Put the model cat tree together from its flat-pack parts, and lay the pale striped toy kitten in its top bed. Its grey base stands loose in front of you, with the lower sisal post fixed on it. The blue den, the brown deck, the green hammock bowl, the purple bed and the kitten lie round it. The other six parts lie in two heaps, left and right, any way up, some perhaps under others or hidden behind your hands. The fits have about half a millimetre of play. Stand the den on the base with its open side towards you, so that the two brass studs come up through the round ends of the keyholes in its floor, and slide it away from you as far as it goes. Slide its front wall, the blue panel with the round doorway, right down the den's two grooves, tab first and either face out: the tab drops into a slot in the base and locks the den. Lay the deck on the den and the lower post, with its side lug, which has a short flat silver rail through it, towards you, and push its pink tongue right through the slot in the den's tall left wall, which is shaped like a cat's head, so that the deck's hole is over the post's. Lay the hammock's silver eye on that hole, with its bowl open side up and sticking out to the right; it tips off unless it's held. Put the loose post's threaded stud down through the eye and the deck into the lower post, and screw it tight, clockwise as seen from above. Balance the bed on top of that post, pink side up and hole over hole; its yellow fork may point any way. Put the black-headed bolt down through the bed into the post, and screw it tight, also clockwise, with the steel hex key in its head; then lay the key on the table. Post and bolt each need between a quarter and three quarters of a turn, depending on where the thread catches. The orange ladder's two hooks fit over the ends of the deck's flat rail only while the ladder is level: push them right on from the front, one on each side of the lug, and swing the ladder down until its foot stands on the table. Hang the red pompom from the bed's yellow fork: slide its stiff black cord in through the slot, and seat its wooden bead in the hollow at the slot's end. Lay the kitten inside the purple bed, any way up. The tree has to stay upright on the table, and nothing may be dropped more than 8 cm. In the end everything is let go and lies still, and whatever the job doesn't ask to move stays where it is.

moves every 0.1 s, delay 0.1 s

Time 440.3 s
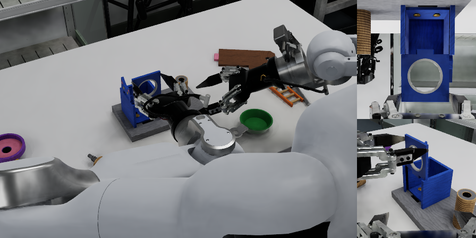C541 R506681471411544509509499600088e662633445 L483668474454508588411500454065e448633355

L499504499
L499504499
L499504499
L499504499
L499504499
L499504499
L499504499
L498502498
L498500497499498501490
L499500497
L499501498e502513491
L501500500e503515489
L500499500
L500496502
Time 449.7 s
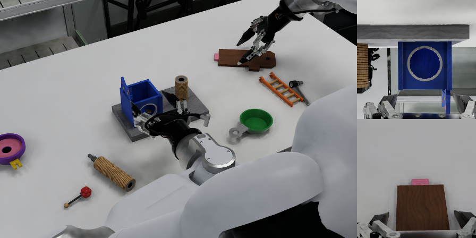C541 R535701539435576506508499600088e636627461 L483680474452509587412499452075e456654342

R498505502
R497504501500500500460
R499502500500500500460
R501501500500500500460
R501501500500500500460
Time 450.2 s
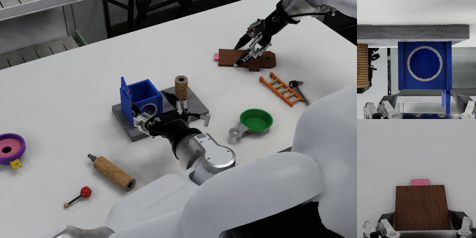C541 R535702540435576506509499600072e635627461 L483680474452509587412499452075e456654342

R500501500500500500460
R500501500500500500460
R501496500
R501491500
R500476500
R499465500
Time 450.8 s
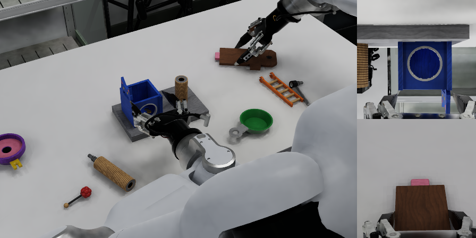C541 R535698539435576506509500600072e636626461 L483680474452509587412499452075e456654342

R498474501
R498490500
hold
hold
hold
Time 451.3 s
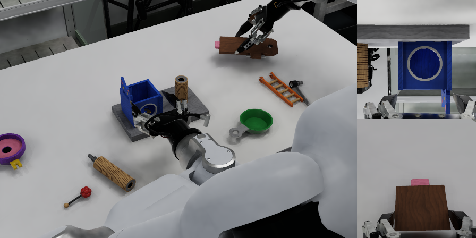C541 R535692540435576506508499600072e637623462 L483680474452509587412499452075e456654340

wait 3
R492493491500497500490 L505499492
R483486481500495500490 L509498484
R470476470500492500490 L515497475499502499500
R465472463500489500490 L517495471498503499500e500505475
R461471459501488501490 L511488484492508499500e490490474
R460474458501488501490 L505482499486513497500
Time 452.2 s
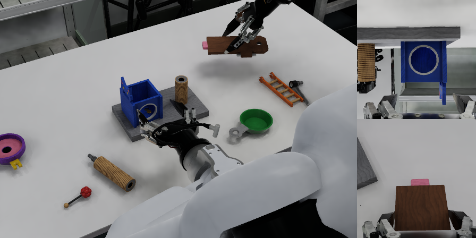C541 R522682525435576497495499600072e635621463 L489680464458516589409496458075e454651334

R460478456500488500490 L496469508487514498500
R459479456500488500490 L497467510488515499500
R459483456500488500490 L496470510487515499500
R459487455500488500490 L495469510487514499500
R459491454500487500490 L494468511487514499500
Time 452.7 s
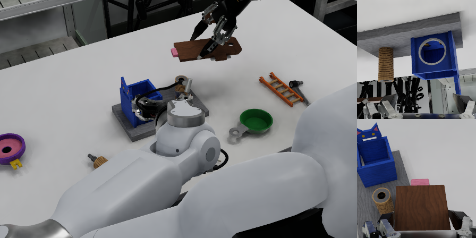C541 R502673503437576484475500597072e626618465 L490670467484543589401493486075e444634328

R459494455501487500490 L494469512487514499500
R459498456501487500490 L490470512487513499500
R460501455500487500490 L491471512487514499500
R474510471500492500490 L490473512489512499500
R488516488500497500490 L491476512490509499500e494451519
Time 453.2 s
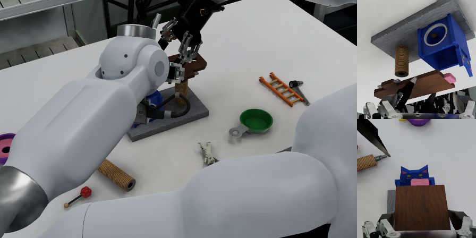C541 R484673480442576471455499589072e613618466 L489659469509565576401496515075e439618332

R497517499 L494484509493507499500e495446515
R497512499 L491488506495504502500
R498505501 L494496503497502501500
R499502501e500496501 L499497502
Re500495501
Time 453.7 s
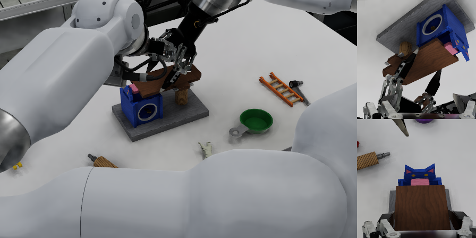C541 R483678480442576470455500589072e611620466 L488655472515571569403499523075e438603337

R500499502
R499498502
R499499501
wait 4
R498502501
R497505500
R497507499500500501490
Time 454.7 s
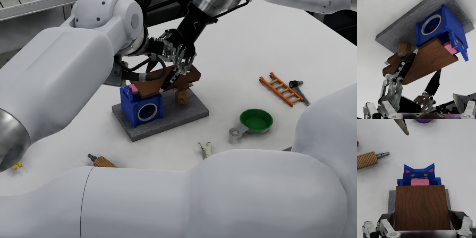C541 R483678480442576471455499589072e610619466 L488654472515571569403499522075e438603337

R498507498
R499504499
hold
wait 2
R497499499
R495499498
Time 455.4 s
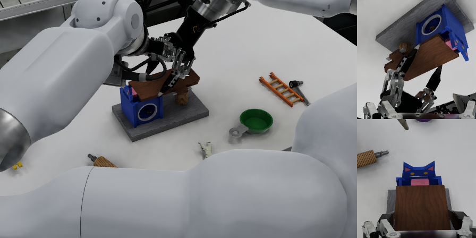C541 R482680480442576471455499589072e610620466 L488654472515571569403499523075e438603337

R496500498
hold
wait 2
R499500500
R499500499e502493502
Re502492502
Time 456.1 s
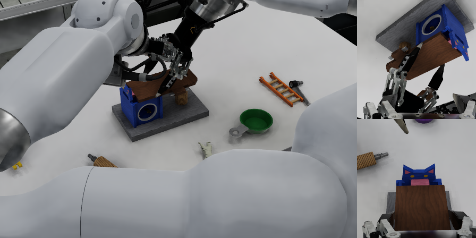C541 R481680479441576471455500589072e609620466 L488654472515571569403499523075e438603337

R499499499
R498499499
R497499499
R497499499
R496500498
R496500498
R497500498e500495501
R497500498e500495501
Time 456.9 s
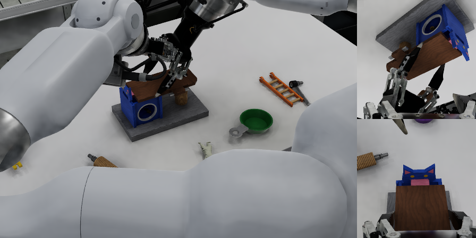C541 R481680479442576471455500589072e609618466 L488654472515571569403499523075e438603337

R498500498
R498500498
R498500498
R498500498
R498500498
R498500498
R498500498
R498500498
R498500498
R498500498
R499500500
R500500501501501500490
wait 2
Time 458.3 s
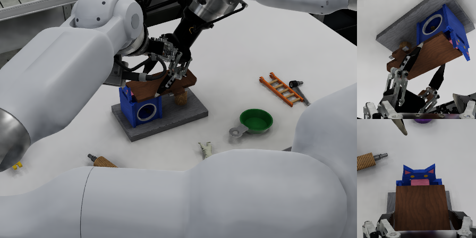C541 R480680479442576472456499590072e609617467 L488654472515571569403499523075e438603337

R500500500
hold
hold
R500500499e501493501
Re500491501
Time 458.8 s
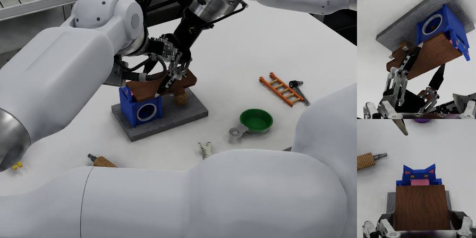C541 R480680479441576472456499590072e609617467 L488654472515571569403499523075e438603337

R500499500
hold
R499499500
hold
R498500500
R498500500
R498500500
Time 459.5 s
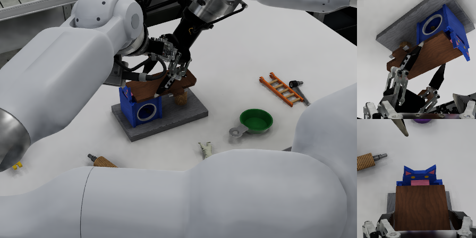C541 R480680479442576472456499590072e609615467 L488654472515571569403499523075e438603337

R498500500e498493501
R497500499e498492501
R498500500
hold
hold
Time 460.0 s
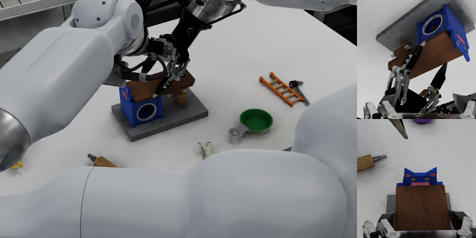C541 R479680479441576472456499590072e608613467 L488654472515571569403499523075e438603337

hold
R498500499
R496500498
R496500498
hold
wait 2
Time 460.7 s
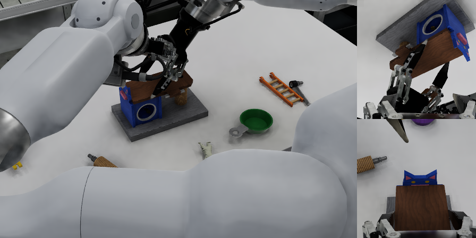C541 R478680478441576472456499590072e608613467 L488654472515571569403499523075e438603337

R500500500500500500516
R500500500500500500516
R500500500500500500514
R500500500500500500505
hold
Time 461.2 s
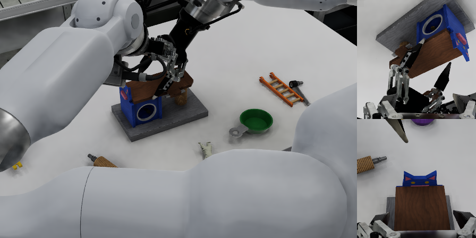C541 R478680478441576472456499590086e608613467 L488654472515571569403499523075e438603336

hold
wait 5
R503496501 L494508491498492500472
R505493502 L489517481496484499472
R513483506 L488527467494477497480
R520475509 L485532460493472497495e499494490
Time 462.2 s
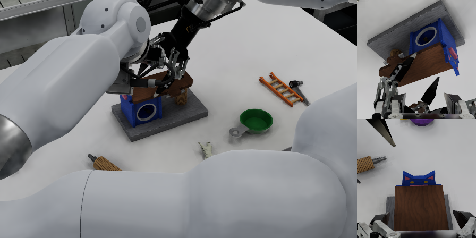C541 R480678479442576472456499590086e612612467 L482660466500574568400500500048e438604335

R536477508498498503500 L485536456492471497500e500493495
R549484502497496504500 L484534457491471498500
R559498499497495504500 L483535457491470497500
R557503493496493505500 L485535458492470497500
R558511492496494505500 L488532463493474497500
